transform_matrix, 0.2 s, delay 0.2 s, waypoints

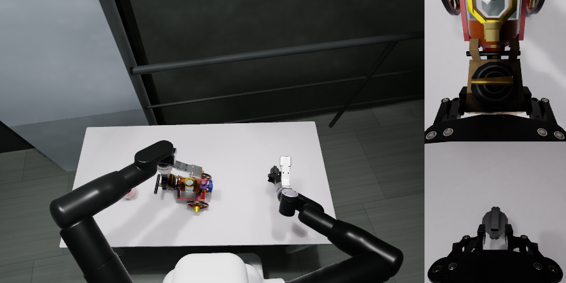R 469 -317 112, 70 -11 -71, -16 -99 0, 25. L 450 169 178, 1 10 -100, -99 16 0, 60. Camera 50 -2 1277, 46 -3 -89, -6 -100 0
right matrix: 0.698 -0.160 0.699 0.469 -0.113 -0.987 -0.113 -0.317 0.708 0.000 -0.707 0.112; gripper: 0.025
left matrix: -0.160 -0.987 0.011 0.450 -0.982 0.160 0.095 0.169 -0.096 0.004 -0.995 0.178; gripper: 0.060

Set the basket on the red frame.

right matrix: 0.693 -0.151 0.705 0.468 -0.112 -0.989 -0.101 -0.316 0.712 -0.008 -0.702 0.112
left matrix: -0.160 -0.987 0.011 0.451 -0.984 0.161 0.080 0.170 -0.081 0.002 -0.997 0.176; gripper: 0.044
